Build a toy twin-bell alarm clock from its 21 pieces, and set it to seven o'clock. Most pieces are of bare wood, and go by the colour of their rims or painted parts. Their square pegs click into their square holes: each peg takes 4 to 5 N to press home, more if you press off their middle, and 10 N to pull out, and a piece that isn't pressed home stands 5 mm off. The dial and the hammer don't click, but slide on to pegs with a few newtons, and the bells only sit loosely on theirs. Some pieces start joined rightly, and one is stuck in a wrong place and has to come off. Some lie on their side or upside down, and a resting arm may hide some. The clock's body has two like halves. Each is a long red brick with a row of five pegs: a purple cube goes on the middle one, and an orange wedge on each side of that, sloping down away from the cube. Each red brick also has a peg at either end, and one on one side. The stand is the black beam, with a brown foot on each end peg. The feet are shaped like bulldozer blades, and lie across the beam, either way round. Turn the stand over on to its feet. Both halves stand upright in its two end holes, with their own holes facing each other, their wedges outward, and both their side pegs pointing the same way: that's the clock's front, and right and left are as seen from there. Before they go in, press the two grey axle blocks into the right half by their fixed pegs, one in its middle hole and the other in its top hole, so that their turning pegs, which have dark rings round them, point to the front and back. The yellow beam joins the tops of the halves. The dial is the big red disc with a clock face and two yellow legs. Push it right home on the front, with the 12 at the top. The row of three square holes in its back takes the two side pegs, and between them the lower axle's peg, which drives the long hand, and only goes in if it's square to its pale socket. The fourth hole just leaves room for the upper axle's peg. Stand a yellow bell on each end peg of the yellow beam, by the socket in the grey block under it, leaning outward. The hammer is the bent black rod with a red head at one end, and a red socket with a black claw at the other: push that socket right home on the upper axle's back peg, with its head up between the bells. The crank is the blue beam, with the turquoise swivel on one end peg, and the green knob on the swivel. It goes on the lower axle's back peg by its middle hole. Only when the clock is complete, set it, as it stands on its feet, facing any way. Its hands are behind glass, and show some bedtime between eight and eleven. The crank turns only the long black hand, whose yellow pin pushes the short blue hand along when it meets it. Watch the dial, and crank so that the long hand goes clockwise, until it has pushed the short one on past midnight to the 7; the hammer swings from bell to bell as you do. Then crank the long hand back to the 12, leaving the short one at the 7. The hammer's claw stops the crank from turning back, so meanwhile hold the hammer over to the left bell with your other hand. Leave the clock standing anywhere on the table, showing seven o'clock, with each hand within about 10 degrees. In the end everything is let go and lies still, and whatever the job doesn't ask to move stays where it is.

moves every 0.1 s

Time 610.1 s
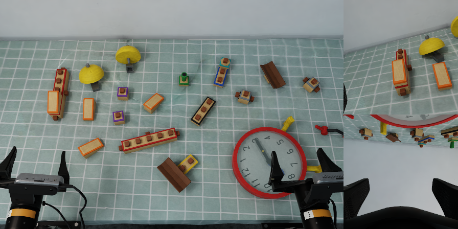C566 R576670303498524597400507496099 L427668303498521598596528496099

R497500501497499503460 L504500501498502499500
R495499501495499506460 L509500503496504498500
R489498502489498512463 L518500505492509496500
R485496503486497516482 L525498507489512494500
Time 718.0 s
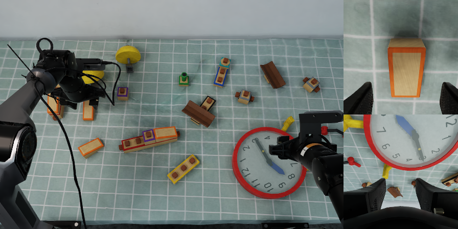C566 R577681313502586552400504498047 L440702348501600500600499497055

R502492503503500499500 L500509501
R502492503503501500500 L500509501
R502492503503501500500 L500509500
R502493503503500500500 L500509500
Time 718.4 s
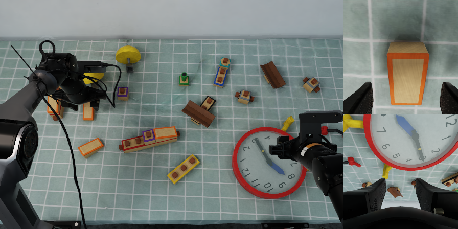C566 R577681313502586552400504498047 L440705348501600500600499497055

R502492503503500499500 L500509500
R502492503503500499500 L500508501
R502493503503501500500 L501508500
R502493503503500500500 L501508500
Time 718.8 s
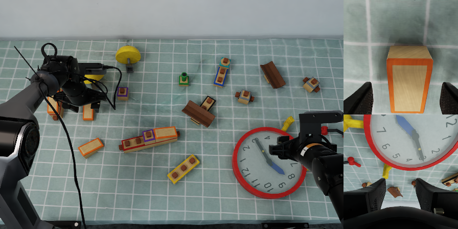C566 R577681313502586552400504498047 L440708349501600500600499497055

R502492503503500500500 L501509500
R502492503503500500500 L501507500
R502492503503501499500 L501505500
R502493503503501499500 L501504500
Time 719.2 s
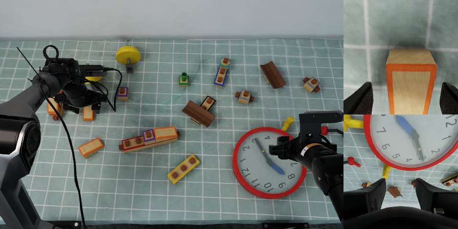C566 R577681313502586552400504498047 L440710349501600500600499497055

R502492503504501500500 L501503500
R503492503503500500500 L501502500
R502493503503500499500
R502493503503500499500
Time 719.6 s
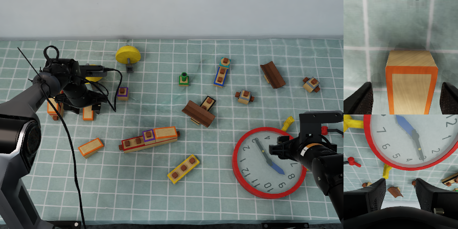C566 R578681313502586552400504499047 L440711349500600500600500497055

R502492503503500500500
R502492503503500500500
R501493502503500500500
R502493503503500500500
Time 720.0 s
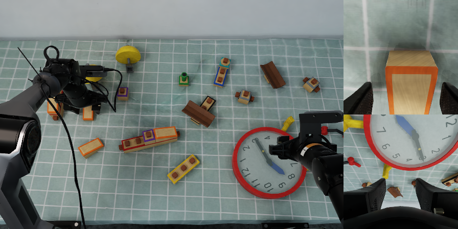C566 R577681313502586552400504498047 L440711349500600500600500497055

R502493503503500500500
R502493503503500499500
R502492503504500499500
R502492503503501500500
R502492503503501500500
R502492503503500499500
R502492503503500499500
R502493503503500499500
R502492503503500499500
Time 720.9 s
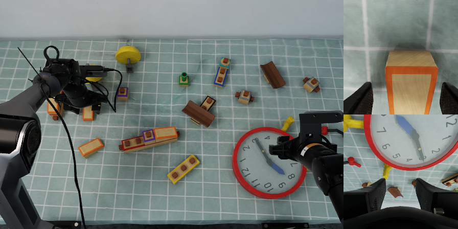C566 R577681313502586552400504498047 L440711349501600500600499497055

R502492503503500500500
R503493503503501500500
R502493503503500500500
R502492503503500499500
R502492503503500500500
R502493503503501500500
R502492503503501500500
R502492503503501500500
R501492503504500500500 L501500500500500500460
R501493503503500500500 L501500500500500500460
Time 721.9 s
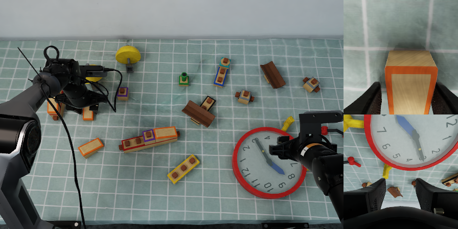C566 R577681313502586552400504498047 L440711349501600500600499497036

R502493503503500500500 L500500500500500500460
R502492503504501500500 L500500500500500500470
R502492503503501500500 L501500500500500500470
R501493503503501500500 L501500500500500500470
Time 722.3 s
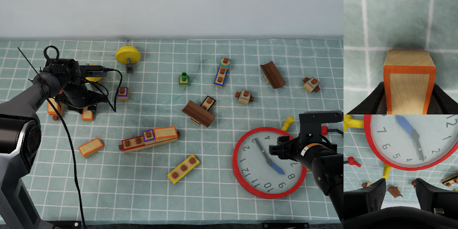C566 R578681313502586552400504498047 L440711349501600500600499497031

R501493503503500500500
R502492503503500500500
R502492503503500499500
R502493503503500499500
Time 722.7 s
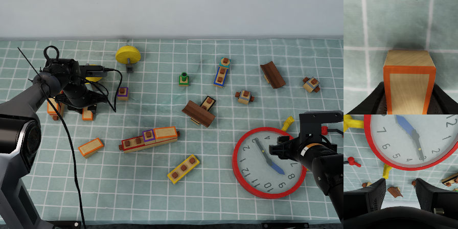C566 R578681313502586552400504498047 L440711349501600500600499497031

R501493503503501500500
R502492503503501500500
R502492503503500499500
R502492503503500499500
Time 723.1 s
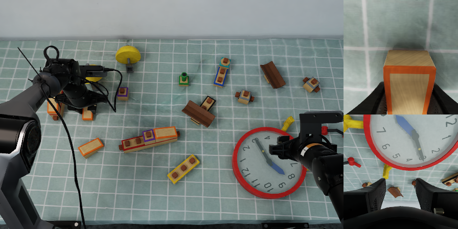C566 R577681313502586552400504499047 L440711349501600500600499497031

R502492503503500499500
R503493503503500499500
R503492503503500499500
R502492503503500499500
R502493503503500499500
R502493503503500500500
R503492503503500499500
R502492503503500499500
R502493503503500500500
R502493503503500500500
R502492503503500500500
R502492503503500500500
R502493503503501499500
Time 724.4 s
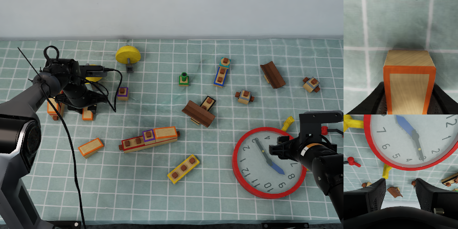C566 R577681313502586552400504498047 L440711349501600500600499497031

R502492503504501499500
R502492503504501500500
R502493503503500500500
R502493503503500499500
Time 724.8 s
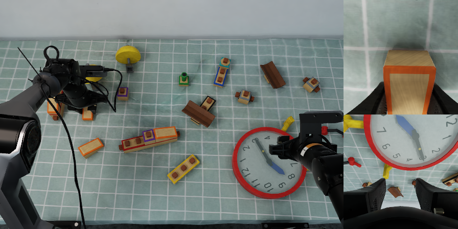C566 R578681313503585552400504499047 L440711349501600500600499497031

R501493502503500499500 L500492500
R501492503503500500500 L501485500
R502493503503500500500 L510476495500509500490
R502493502503500499500 L519468493501517500490
